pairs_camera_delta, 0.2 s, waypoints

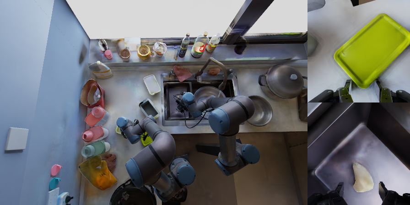R 254 38 1421, 1 25 97, -72 -67 18, 69. L -140 228 1312, 23 31 92, -32 92 -23, 48. Camera 1339, 0 -25 -97

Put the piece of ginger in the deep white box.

R: position x=-1 y=+0 z=+2 rotation rx=+0.0 ry=-0.3 rz=+0.1 grip=+1 | L: position x=+0 y=+0 z=+0 rotation rx=+0.0 ry=+0.1 rz=+0.1
